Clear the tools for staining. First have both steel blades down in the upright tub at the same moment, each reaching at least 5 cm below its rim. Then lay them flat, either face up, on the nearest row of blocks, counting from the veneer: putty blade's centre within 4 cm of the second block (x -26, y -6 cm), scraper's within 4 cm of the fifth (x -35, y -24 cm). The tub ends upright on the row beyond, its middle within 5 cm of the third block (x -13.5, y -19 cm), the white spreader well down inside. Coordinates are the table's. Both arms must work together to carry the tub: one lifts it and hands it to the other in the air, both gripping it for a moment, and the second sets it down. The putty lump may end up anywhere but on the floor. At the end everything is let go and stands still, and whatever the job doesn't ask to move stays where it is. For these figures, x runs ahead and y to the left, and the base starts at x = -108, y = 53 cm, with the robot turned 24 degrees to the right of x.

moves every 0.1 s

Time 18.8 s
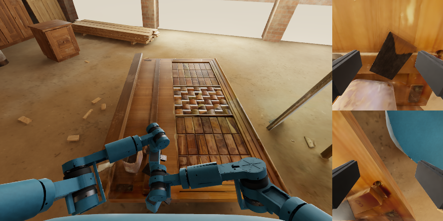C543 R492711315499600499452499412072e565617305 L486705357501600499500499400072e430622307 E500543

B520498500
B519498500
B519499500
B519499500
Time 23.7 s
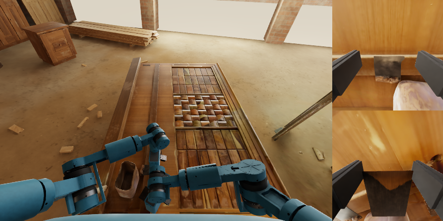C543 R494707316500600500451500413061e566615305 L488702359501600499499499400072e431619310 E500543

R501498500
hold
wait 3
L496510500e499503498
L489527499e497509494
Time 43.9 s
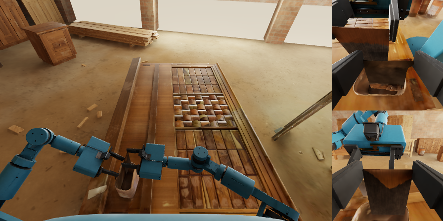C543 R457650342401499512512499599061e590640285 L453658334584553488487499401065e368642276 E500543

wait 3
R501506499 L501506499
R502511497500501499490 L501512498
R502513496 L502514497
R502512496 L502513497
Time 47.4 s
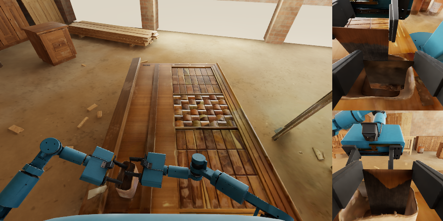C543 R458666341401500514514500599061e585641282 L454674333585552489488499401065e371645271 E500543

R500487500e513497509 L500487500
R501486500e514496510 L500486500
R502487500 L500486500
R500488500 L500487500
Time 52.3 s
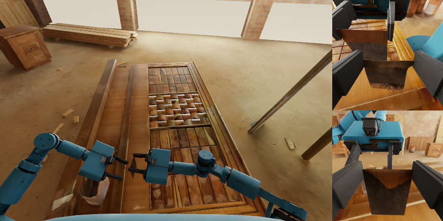C543 R463661338401501513513499599061e596643285 L456667331584553489487500401065e370647271 E500543

R511507499500499498490 L506505499502503500490
R512508498501499496490 L507505499503505501490
R511507498501499496490 L506505498503504501490
R511506499501498496490 L506505499504505501490
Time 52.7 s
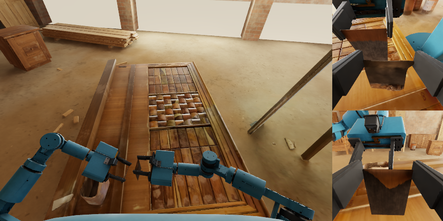C543 R467664337401505511511499599061e601642285 L459669330583554486481504402065e372647273 E500543

R512508499501498495490 L507505499504506501490
R510506500501499496490 L506504500503505501490
R510506499501498496490 L505505499504505501490
R511507498502498495490 L506505499505507501490
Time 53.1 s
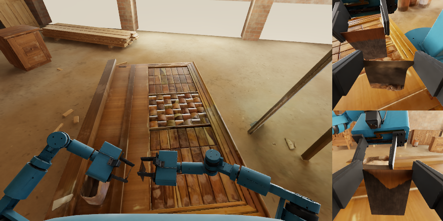C543 R472666337401511509509497600061e607639289 L461671330581556483473510404065e374646275 E500543

R511507499502498495490 L505504499504506501490
R511507499501498495490 L505505500504506501490
R511508499501498494490 L506506499505508501490
R511507499502498495490 L506505499505507501490
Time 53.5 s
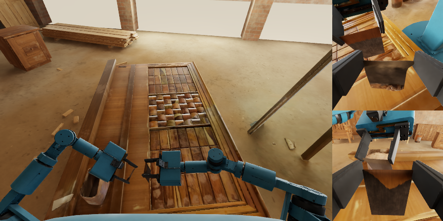C543 R476670336402519506505495600061e612635293 L464673330578558479463516408065e376645279 E500543

R512507499502498494490 L506505499506507501490
R512508499501498493490 L506506499506508502490
R510506499502497495490 L506505499505507502490
R510507499502497495490 L506505500506508501490
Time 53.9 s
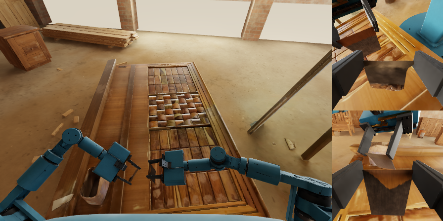C543 R481672336404527504502492600061e616630298 L466675329574562475453523415065e378644282 E500543

R512508499502497493490 L506506499506509501490
R511506500502498494490 L505505499505507501490
R511506500502498494490 L505505499506508502490
R512508498502497493490 L506507499507510502490
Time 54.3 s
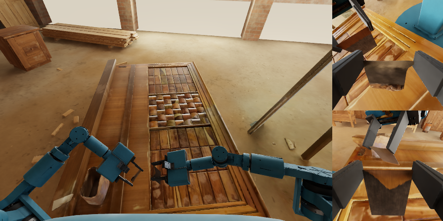C543 R485676335407536501497490599061e619623303 L468678329570566472442529424065e380642286 E500543

R510507499502497493490 L506505500506508501490
R510507500502497493490 L505505500506508501490
R512507499502497493490 L505506499507510502490
R511506499502498494490 L505506499506508502490
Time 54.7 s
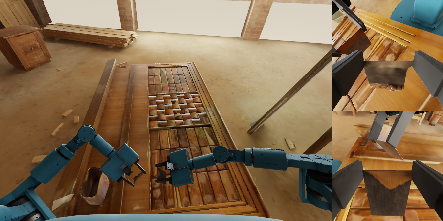C543 R490679334411545498492488599061e621615309 L471681328564570470432535435065e382641289 E500543

R510507499502497493490 L506506500506508502490
R512508499502497492490 L506506499507510502490
R510506500502497493490e501487508 L505505499506509501490
R510506500502497493490e500489506 L505506499506509501490
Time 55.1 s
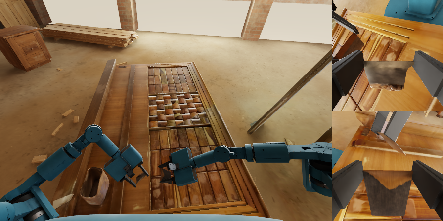C543 R494682334416555496487487598061e621607314 L473683328559575469424539448065e385640292 E500543

R511507499502497492490 L505507500507510502490
R509506499502497494490 L505505500506508502490
R509506500502497494490e500492504 L505505499506509502490
R511508499502497492490e499492504 L505506499508511502490
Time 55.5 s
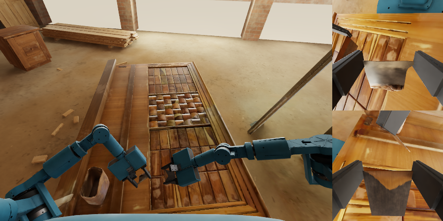C543 R498684334422562495482486597061e621603317 L475685328553579469417540461065e387638295 E500543

R510506498502497493490 L505505499507509501490
R510506499502497493490 L505506499506509501490
R511508499502497492490 L505507500507510502490
R508506499502497494490e502506496 L504505500506508502490
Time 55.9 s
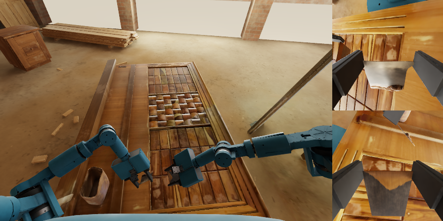C543 R503687333430571493475486596061e619597320 L476688327545584470411541480065e390637297 E500543

R509506499502497494490e505514493 L504505499506509501490
R511509498501497492490 L505507499507511502490
R509506499502497493490 L505506499506509502490
R509505499502497494490e500509496 L505505499507509501490
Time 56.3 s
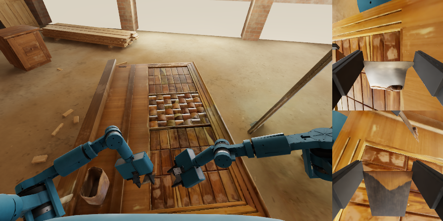C543 R507690333439579492470486594061e619598319 L478691327539588472408540497065e393636299 E500543

R512508498502497492490e501514493 L505507499508510502490
R507507498501498494490 L504506500506508502490e514506495
R507506499501497494490 L504505500506508501490e516508493
R510507499502497492490e497510496 L507506498507510501490
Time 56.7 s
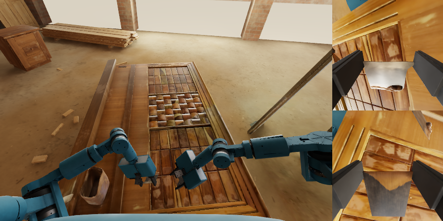C543 R511693332448585491464487593061e618601318 L480693328534591477408538513065e398637298 E500543

R508506499502498494490e500517492 L505506498506509502490
R507507497501498495490 L504506499506509502490
R511508498501497492490 L505507500507510502490e515508491
R509507499502497493490e495511495 L505506500506509501490e517511487
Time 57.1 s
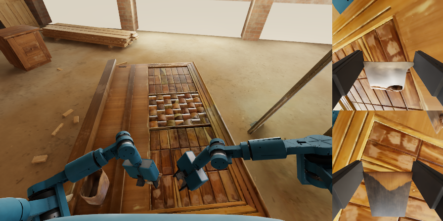C543 R515696331457590492460489591061e616604317 L483696327529594482411534530065e402638297 E500543

R509506499502497493490e496518491 L507507497506509501490
R511509496501497492490 L505508499508510502490
R508507498501497494490 L504506499506509501490
R508506500502497494490e494511495 L505506499506509501490e514509488
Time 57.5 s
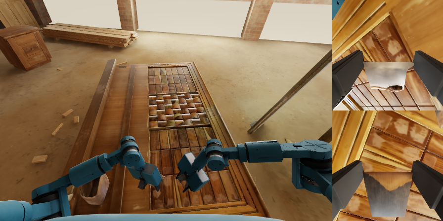C543 R520699331467594492455491589061e614608315 L484698327525596488415528545065e405640295 E500543

R511508499502497492490e493515492 L505508499507510502490e517511484
R507507496501498495490 L506506496505507501490
R507507498501498495490 L505506499505508501490
R511508498501497493490 L505508500507510502490
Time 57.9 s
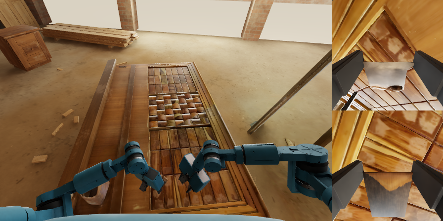C543 R524702330476597493451494587061e612611314 L486701327522597494422521558065e409643291 E500543

R509507498501497493490e492512494 L504507500506509502490e508506491
R509508499502497493490e492516491 L504508499506508502490e508507489
R509509497501498493490 L506509498506508501490
R509508498501498494490 L505508498506509501490
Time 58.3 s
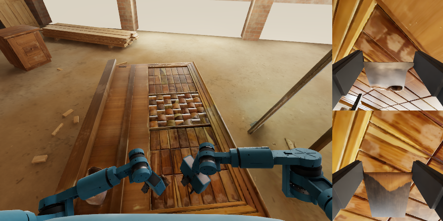C543 R528705330487599495447497585061e608615312 L489704327519598501429513570065e411644289 E500543

R509508499502497494490 L504507499506508502490
R511508498502497494490e495511493 L504508499506508502490
R509507498501498495490e496513491 L504508499505507501490
R508508497500499495490 L504508499504507501490e504505492
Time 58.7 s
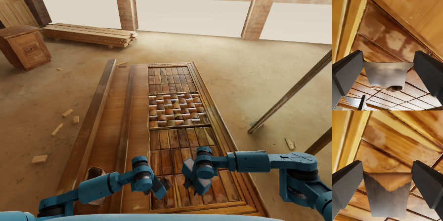C543 R532708330495600497444500583061e606617311 L490707327518598506436507577065e411645288 E500543

R510508499501498495490 L504509499505507502490e506505491
R509507499501498496490 L505508499504505501490
R509508498e501510493 L504508499502503500490
R510509498e505512490 L504510499
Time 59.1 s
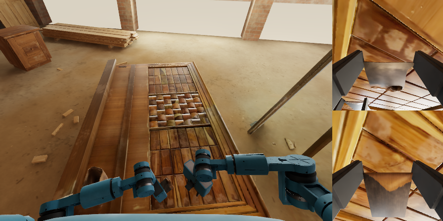C543 R536711330501600498442502581061e605619310 L491711327517598510442501581065e412646286 E500543

R509509497500500499490 L504509499
R510508498 L504508499
R510509499 L504510499
R509508499 L504509499
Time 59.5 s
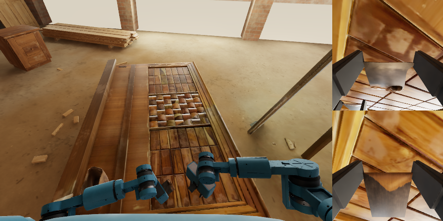C543 R540715329502600498442502582061e608622307 L493715326517598510442501581065e413647285 E500543

R505510499 L502510500
R502513499 L501513500
R500512499 L500512500
R500509500 L499509500
